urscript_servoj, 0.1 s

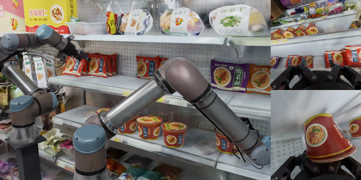R joints 45 -37 82 -116 -12 -92, 769 -523 109, 66 73 -19, -68 68 27, 88. L joints 12 -149 127 -84 -35 -71, 373 241 448, 83 2 -55, -2 100 0, 87. Camera -473 -996 632, 70 68 -24, 70 -72 0
servoj([0.7773, -0.6541, 1.4327, -2.0315, -0.2084, -1.6021]) # right
rq_move(0) # right
servoj([0.2031, -2.5946, 2.2222, -1.4625, -0.6159, -1.2368]) # left
rq_move(0) # left

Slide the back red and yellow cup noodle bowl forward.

servoj([0.7786, -0.6926, 1.4878, -1.9793, -0.2141, -1.6722]) # right
